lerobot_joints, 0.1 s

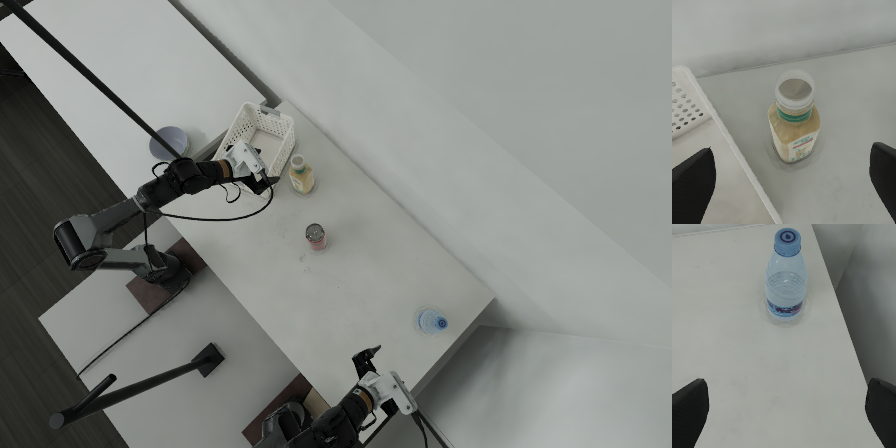R joints -13 62 -52 5 43 -5, 292 -354 227, 64 -12 -76, -20 -98 -1, 88. L joints -9 84 -74 -4 38 3, 419 229 257, 72 -11 -69, -17 -99 -2, 88. Camera 301 -171 1079, 17 18 -97, 72 -69 0
{"right_j1.pos": -13.4, "right_j2.pos": 62.4, "right_j3.pos": -51.7, "right_j4.pos": 5.0, "right_j5.pos": 42.7, "right_j6.pos": -5.3, "right_grip.pos": 100, "left_j1.pos": -8.8, "left_j2.pos": 84.0, "left_j3.pos": -74.2, "left_j4.pos": -3.9, "left_j5.pos": 37.6, "left_j6.pos": 3.0, "left_grip.pos": 100}

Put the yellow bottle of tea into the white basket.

{"right_j1.pos": -14.1, "right_j2.pos": 62.8, "right_j3.pos": -54.5, "right_j4.pos": 5.2, "right_j5.pos": 45.0, "right_j6.pos": -5.8, "right_grip.pos": 100, "left_j1.pos": -9.8, "left_j2.pos": 89.1, "left_j3.pos": -83.1, "left_j4.pos": -4.3, "left_j5.pos": 41.9, "left_j6.pos": 2.6, "left_grip.pos": 100}
